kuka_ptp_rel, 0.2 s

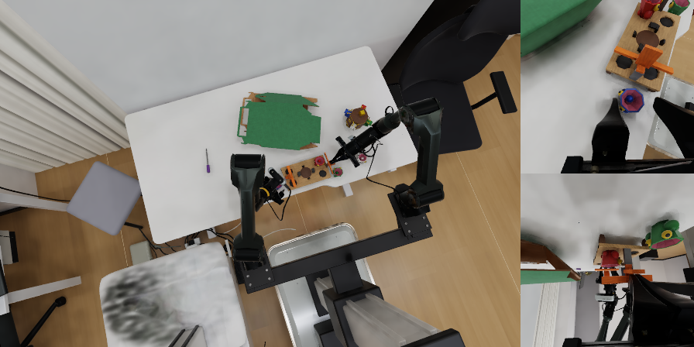R joints 0 138 -50 72 59 6, 236 -130 88, -20 79 -58, -97 -25 1, 0. L joints -19 139 -24 30 -54 20, 214 125 41, 24 -54 -81, -90 -44 2, 58. Camera 42 257 1255, 20 -6 -98, -29 -96 0

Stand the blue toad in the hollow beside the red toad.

L: PTP_REL {A1 -0.03, A2 0.35, A3 -0.49, A4 -0.06, A5 0.10, A6 -0.08}
L: GRIP(58.1)
